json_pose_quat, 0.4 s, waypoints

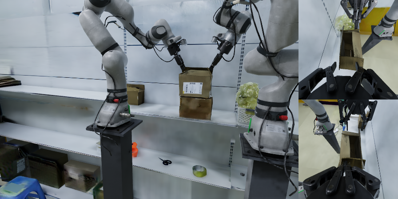R 330 -100 324, -5 49 -87, 99 10 0, 4. L 355 78 315, 5 -49 -87, -100 -9 0, 73. Camera -943 -194 405, 90 36 -23, 37 -93 0
{"right": {"position": [0.330, -0.100, 0.324], "rotation": [0.189, -0.648, -0.718, -0.172], "gripper": 0.004}, "left": {"position": [0.355, 0.078, 0.315], "rotation": [0.169, 0.715, -0.652, 0.189], "gripper": 0.073}}

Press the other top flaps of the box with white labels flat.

{"right": {"position": [0.327, -0.070, 0.309], "rotation": [0.202, -0.654, -0.711, -0.161], "gripper": 0.018}, "left": {"position": [0.351, 0.054, 0.310], "rotation": [0.187, 0.717, -0.647, 0.181], "gripper": 0.031}}
